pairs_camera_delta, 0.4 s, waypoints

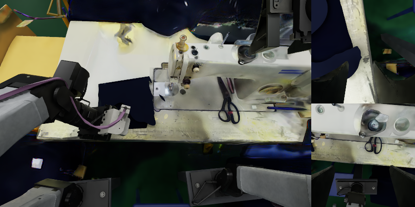R 244 -117 327, -8 -9 99, 99 -6 8, 87. L -153 82 496, 48 41 77, -15 91 -39, 40. Camera 564, 4 -38 -92

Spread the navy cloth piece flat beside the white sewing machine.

R: position x=+0 y=+0 z=+0 | L: position x=-6 y=+13 z=+39 rotation rx=-0.3 ry=-0.7 rz=+4.1 grip=-1
